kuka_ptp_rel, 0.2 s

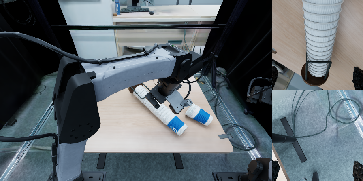R joints -28 69 54 -46 0 -1, 262 -451 151, 43 -23 -87, -47 -88 0, 93. L joints -56 115 108 -70 -20 84, 291 -17 165, 40 2 -91, -61 75 -25, 94. Camera -52 85 547, 70 1 -71, 0 -100 -1

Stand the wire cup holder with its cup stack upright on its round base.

R: GRIP(94.0)
L: PTP_REL {A1 1.62, A2 -0.38, A3 -2.87, A4 5.47, A5 7.21, A6 3.12}
L: GRIP(89.3)
